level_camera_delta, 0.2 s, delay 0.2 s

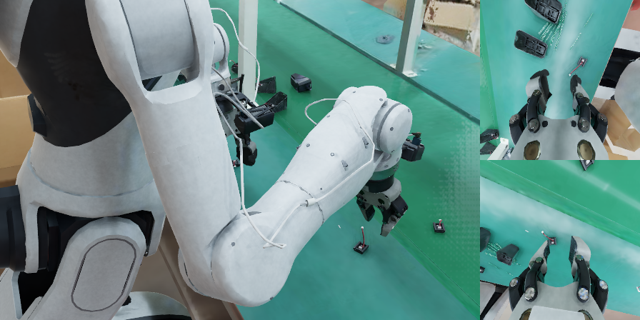R 253 628 779, 24 95 22, 72 -2 -69, 38. L -6 613 938, 30 90 -33, -82 6 -57, 39. Camera 696, 0 54 84, 100 0 0

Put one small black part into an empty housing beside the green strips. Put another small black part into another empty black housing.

R484517501493496508499 L483523461505520507499
